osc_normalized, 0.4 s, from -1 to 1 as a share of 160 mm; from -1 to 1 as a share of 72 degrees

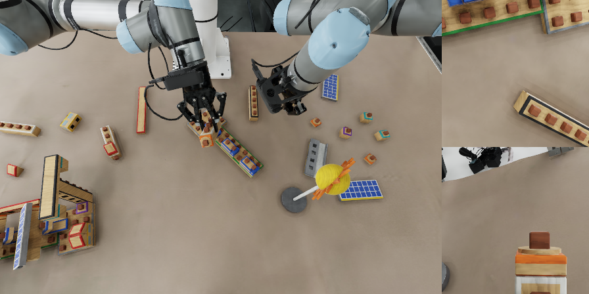R 507 18 205, 62 24 -75, -3 -95 -33, 32. L 418 229 210, -35 3 -94, -85 -43 31, 50. Camera 800 5 697, -43 7 -90, 6 100 5

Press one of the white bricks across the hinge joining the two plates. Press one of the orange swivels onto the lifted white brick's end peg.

[-0.207, 0.126, -0.298, 0.001, 0.363, -0.340, 1.00, -0.157, 0.667, -0.215, -0.007, -0.106, 0.018, -0.13]
